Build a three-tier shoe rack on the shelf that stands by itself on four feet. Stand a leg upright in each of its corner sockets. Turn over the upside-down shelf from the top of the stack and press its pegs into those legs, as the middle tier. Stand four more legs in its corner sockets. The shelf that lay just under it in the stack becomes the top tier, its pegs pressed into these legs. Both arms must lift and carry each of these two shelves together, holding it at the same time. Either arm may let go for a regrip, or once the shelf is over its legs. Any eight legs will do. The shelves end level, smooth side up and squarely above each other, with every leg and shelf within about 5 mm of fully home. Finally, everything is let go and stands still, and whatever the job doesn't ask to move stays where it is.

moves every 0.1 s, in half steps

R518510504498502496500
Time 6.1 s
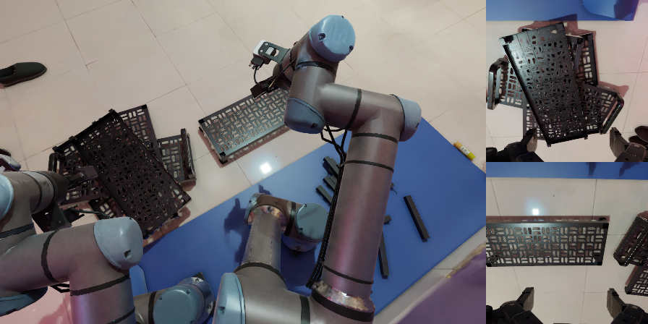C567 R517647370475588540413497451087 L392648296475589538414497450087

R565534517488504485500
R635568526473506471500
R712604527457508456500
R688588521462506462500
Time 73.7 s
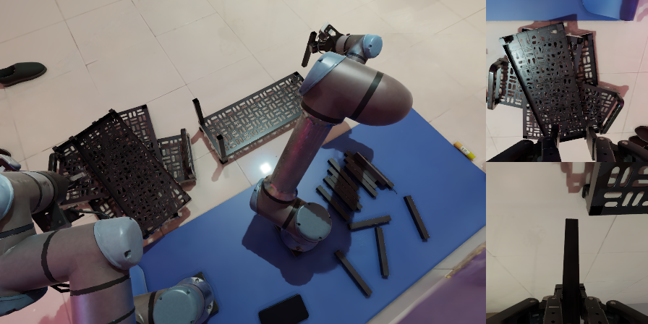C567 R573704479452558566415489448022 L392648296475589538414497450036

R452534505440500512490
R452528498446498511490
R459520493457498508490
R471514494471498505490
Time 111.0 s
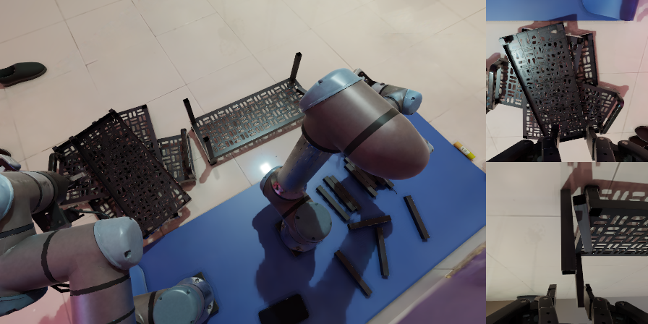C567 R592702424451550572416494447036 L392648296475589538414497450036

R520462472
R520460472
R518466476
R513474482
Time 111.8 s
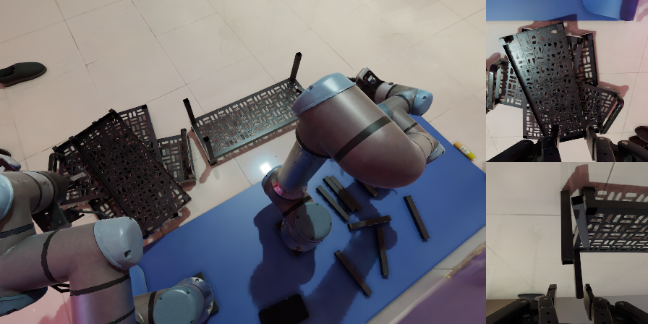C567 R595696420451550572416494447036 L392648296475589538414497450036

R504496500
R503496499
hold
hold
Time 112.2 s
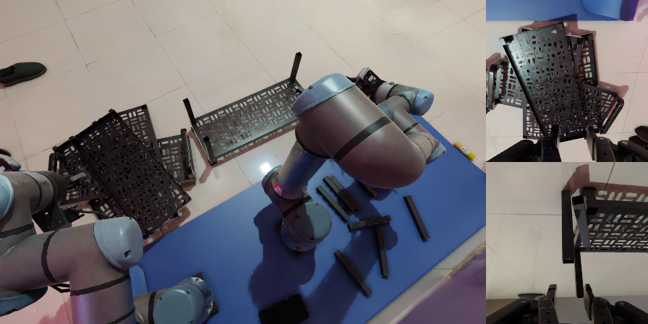C567 R596695420451550572416494447036 L392648296475589538414497450036

hold
hold
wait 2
R500514500500500500512
R500526500501498498512
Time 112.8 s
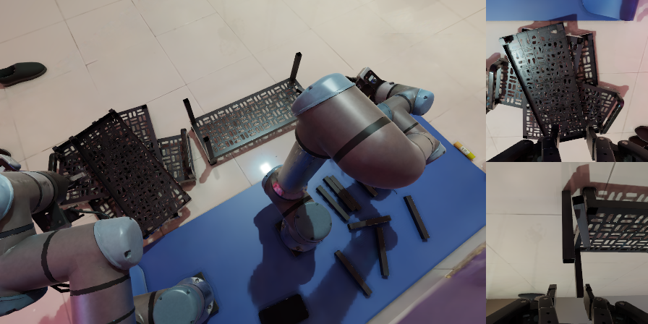C567 R596695420452550572416495447036 L392648296475589538414497450036

R500538500501498498512
R500546500501498498512
R501550498502498497506
R501552498
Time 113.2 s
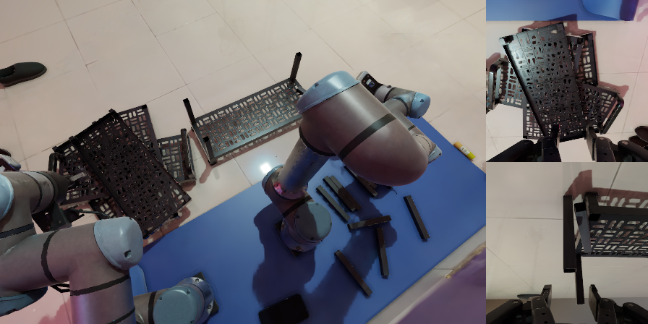C567 R596700420452550572416496446048 L392648296475589538414497450036

R499550497502496497500
R498550499
R497550501
R496552502501496498500
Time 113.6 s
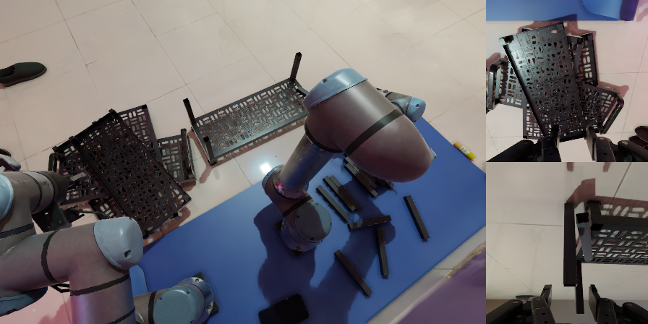C567 R596705420451550572417497445048 L392648296475589538414497450036

R495552504
R495552504501496498500
R494552506
R494550506501496498500
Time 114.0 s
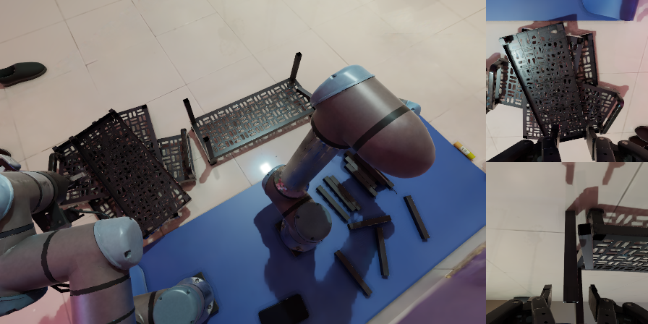C567 R596711420451550571417498444048 L392648296475589538414497450036

R490544508
R489538510
R487534513
R487530513
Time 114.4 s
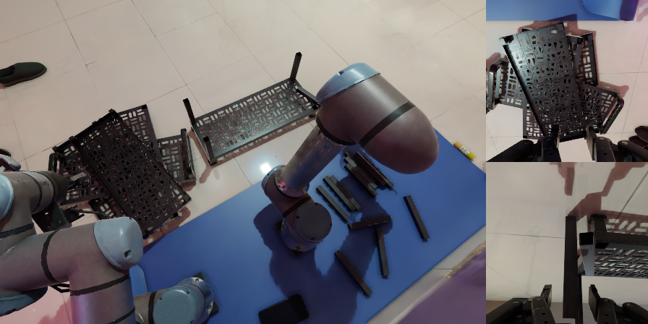C567 R595716421450550571418499443048 L392648296475589538414497450036

R487528513501500498500
R487524513
R488522511
R488518511
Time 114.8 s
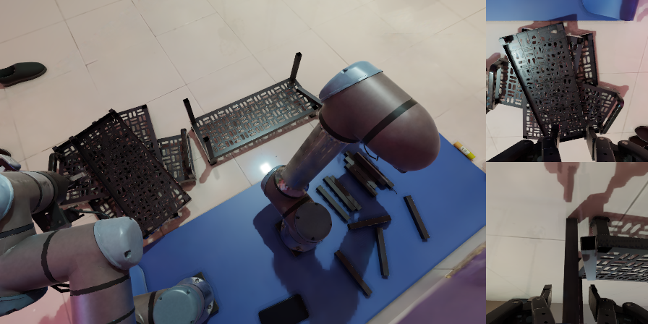C567 R594719423451550571418500443048 L392648296475589538414497450036

R488516511
R489514510
R489512510
R489510510
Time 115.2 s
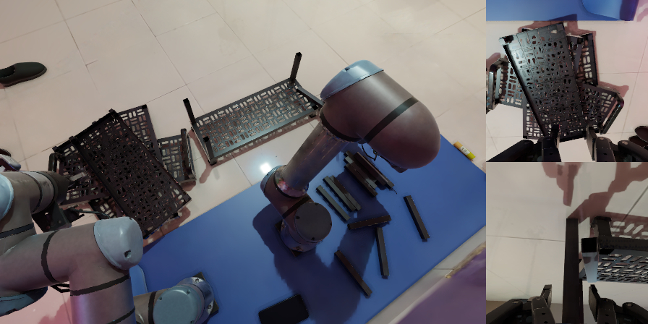C567 R593720424451550571418500443048 L392648296475589538414497450036

R492510509
R492510509
R493508507
R493508507
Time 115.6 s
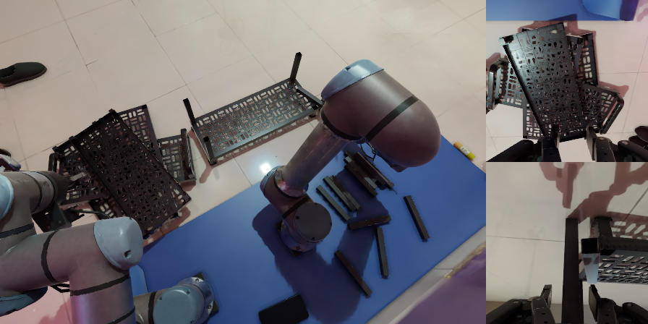C567 R592721425451550571418500443048 L392648296475589538414497450036

R493506507
R494506506
R494506506
R494506506
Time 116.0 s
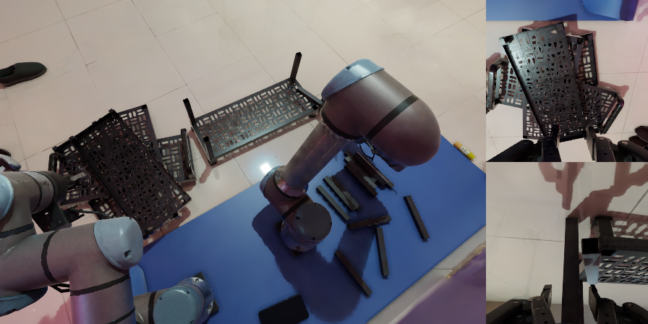C567 R592722426451550571418500443048 L392648296475589538414497450036

R494506506
R494506506
R493506507
R493506507
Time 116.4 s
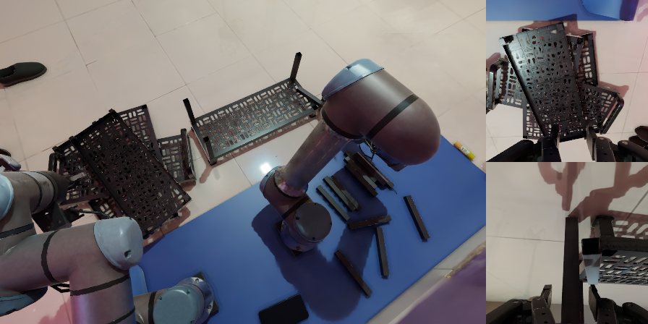C567 R591722427451550571418500443048 L392648296475589538414497450036

R496506507
R497504505
R498504503
R497504501
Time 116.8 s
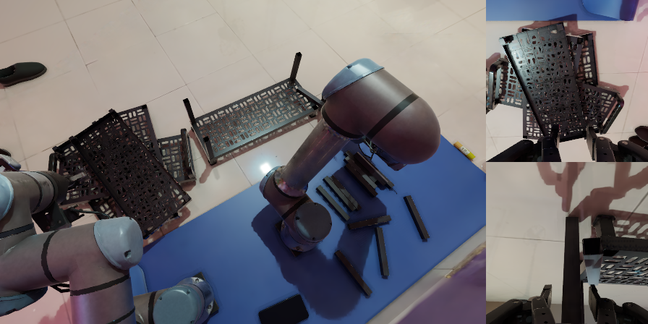C567 R591723427451550571418500443048 L392648296475589538414497450036

R497502501
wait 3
R500500500500498500460
R500500500500498500460
R500500500500498500460
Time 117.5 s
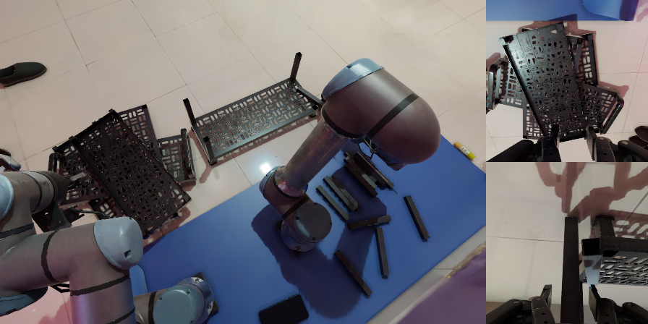C567 R590723427450550571418500443044 L392648296475589538414497450036

hold
R500500500502500501460
R500500500502500501475
R500500500502500501478
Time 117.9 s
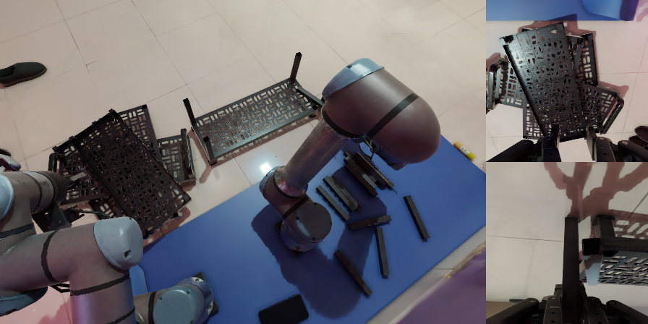C567 R590723427450550571418500442022 L392648296475589538414497450036

R500500500500500500478
R501500498500502500478
hold
hold
